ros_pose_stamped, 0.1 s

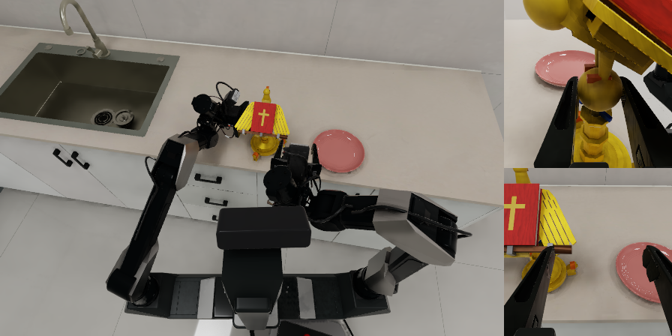R 289 -119 204, 97 -20 -9, -20 -98 2, 72. L 430 -42 129, -32 -94 8, -95 32 0, 36. Camera -115 -7 798, 50 1 -87, -2 -100 -2
right_pose: {position: {x: 0.2889, y: -0.1186, z: 0.2038}, orientation: {x: 0.736, y: -0.070, z: 0.669, w: 0.074}}
right_gripper: {position: 0.0720}
left_pose: {position: {x: 0.4297, y: -0.0422, z: 0.1286}, orientation: {x: 0.395, y: -0.550, z: 0.430, w: 0.598}}
left_gripper: {position: 0.0357}

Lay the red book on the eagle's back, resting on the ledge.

right_pose: {position: {x: 0.2878, y: -0.1278, z: 0.2009}, orientation: {x: 0.735, y: -0.074, z: 0.670, w: 0.071}}
right_gripper: {position: 0.0724}
left_pose: {position: {x: 0.4296, y: -0.0421, z: 0.1286}, orientation: {x: 0.395, y: -0.550, z: 0.429, w: 0.598}}
left_gripper: {position: 0.0000}
